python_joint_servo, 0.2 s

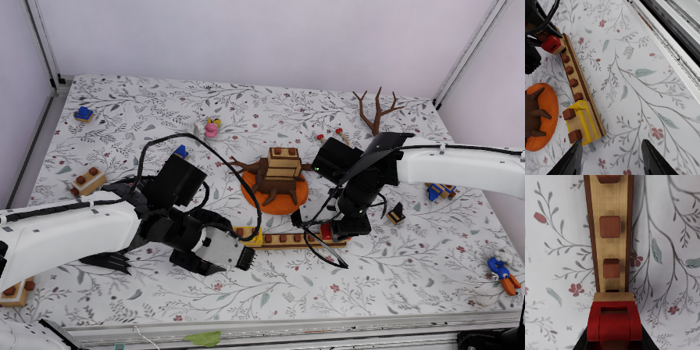R joints 53 121 91 -61 -1 -40, 250 -93 43, -1 0 -100, 100 0 -1, 31. L joints -37 79 37 -19 32 78, 184 148 85, 3 -68 -74, -82 40 -40, 53. Camera -122 206 699, 62 -18 -77, -10 -98 15
right.servo_j([0.925, 2.115, 1.589, -1.060, -0.011, -0.699])
right.gripper.move(0.031)
left.servo_j([-0.645, 1.375, 0.644, -0.327, 0.553, 1.357])
left.gripper.move(0.053)

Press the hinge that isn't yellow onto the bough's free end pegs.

right.servo_j([0.924, 2.114, 1.589, -1.062, -0.016, -0.707])
right.gripper.move(0.018)
